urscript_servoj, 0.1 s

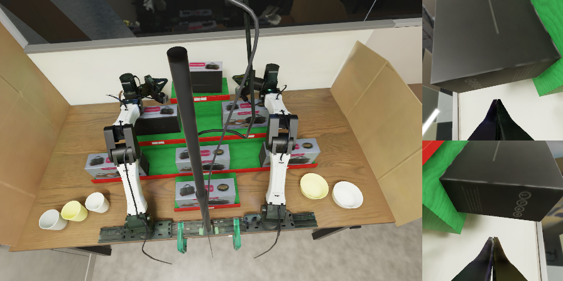R joints -6 133 113 8 -61 -107, 620 -171 264, 57 82 -11, 1 13 99, 0. L joints 4 133 111 16 57 106, 630 163 268, 62 -78 -8, 9 17 -98, 0. Camera -188 -26 972, 54 -1 -84, -6 -100 -3
servoj([-0.1048, 2.3261, 1.9639, 0.1377, -1.0611, -1.8594]) # right
rq_move(255) # right
servoj([0.0748, 2.3251, 1.9426, 0.2744, 0.9887, 1.8529]) # left
rq_move(255) # left

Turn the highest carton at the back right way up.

servoj([-0.1000, 2.3576, 1.9775, 0.1870, -1.0393, -1.8405]) # right
servoj([0.1003, 2.3978, 2.0110, 0.3124, 0.9972, 1.8253]) # left
